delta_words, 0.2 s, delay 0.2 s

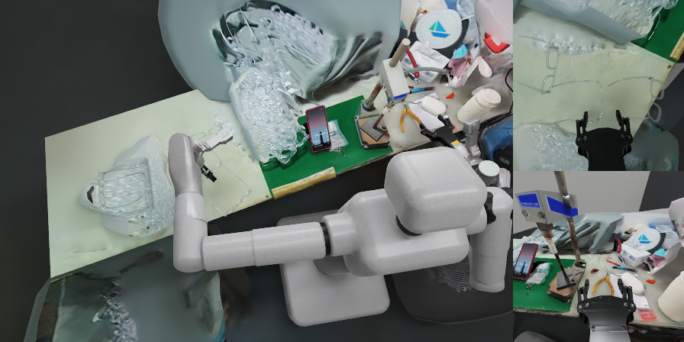R 634 1193 563, -40 29 87, 91 -2 42, 70. L -186 1260 403, 10 99 9, 69 0 -72, 70. Camera 1333, 0 95 30, 100 0 0

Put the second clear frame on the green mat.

L right 3 down 4 away 3 tipleft 1 close 8
